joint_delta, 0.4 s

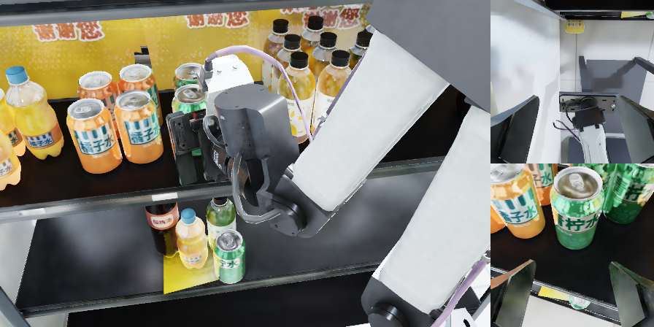R joints 39 86 15 57 22 6, 313 -54 79, 93 27 -23, 28 -96 0, 83. L joints 17 71 101 -93 7 14, 188 276 311, 46 1 -89, 2 -100 0, 87. Camera -164 -32 486, 72 -11 -69, -16 -99 0

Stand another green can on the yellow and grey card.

R484547528544476483499
